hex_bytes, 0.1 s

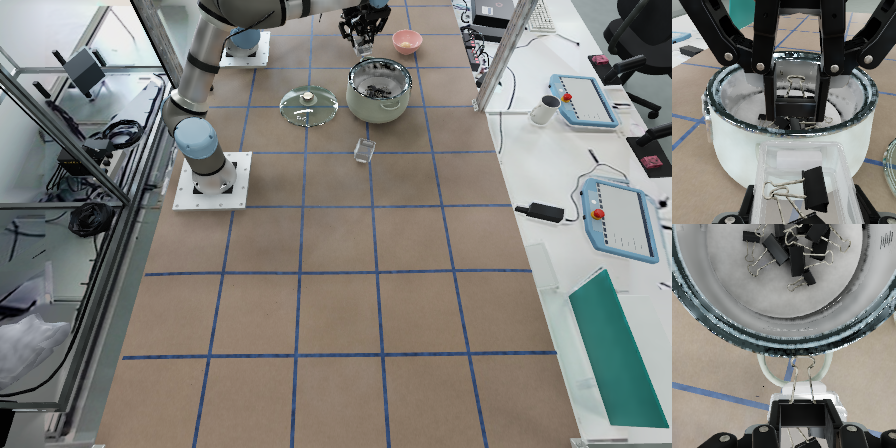R 119 823 1260, 0 100 0, -97 0 -26, 32. L 99 867 1309, 27 46 -85, -95 0 -30, 64. Camera 1015, 0 88 48, 100 0 0

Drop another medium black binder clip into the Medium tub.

7CE8018047FD8007D3FFF800800800800800800B95
